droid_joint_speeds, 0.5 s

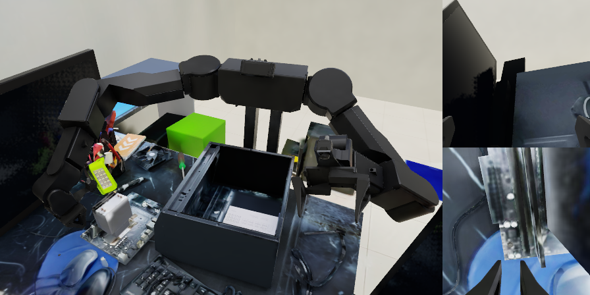R joints -78 58 103 -71 74 29 -76, 541 -453 64, -22 8 -97, 32 95 0, 15. L joints 39 -43 -38 136 11 36 -81, 539 217 333, 96 -2 -28, -10 -95 -29, 99. Torso joints 40. Base. Camera 959 139 744, -78 -26 -56, -31 95 0

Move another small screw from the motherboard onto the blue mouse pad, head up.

[0.00, -0.04, 0.16, 0.04, -0.14, -0.03, 0.12, 0.85, 0.00, 0.00, 0.00, 0.00, 0.00, 0.00, 0.00, 0.01, 0.000, 0.000, 0.000, 0.000]
